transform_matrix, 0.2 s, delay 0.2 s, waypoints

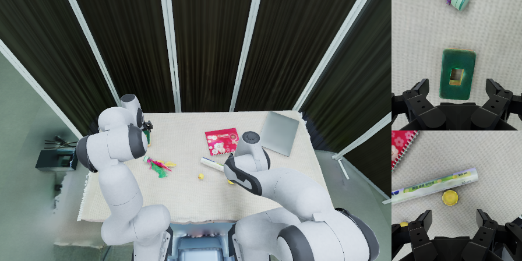R 302 -193 170, 0 -1 -100, -61 -79 1, 67. L 565 371 98, 0 0 -100, -27 96 0, 85. Camera -144 16 1227, 55 2 -84, 2 -100 -1
right matrix: 0.789 -0.615 -0.003 0.302 -0.615 -0.789 -0.013 -0.193 0.006 0.012 -1.000 0.170; gripper: 0.067
left matrix: -0.961 -0.275 -0.004 0.565 -0.275 0.961 0.000 0.371 0.004 0.002 -1.000 0.098; gripper: 0.085

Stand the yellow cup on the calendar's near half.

right matrix: 0.926 -0.377 -0.004 0.296 -0.377 -0.926 -0.001 -0.178 -0.003 0.002 -1.000 0.098
left matrix: -0.703 -0.711 -0.005 0.490 -0.711 0.703 -0.003 0.355 0.005 0.001 -1.000 0.125
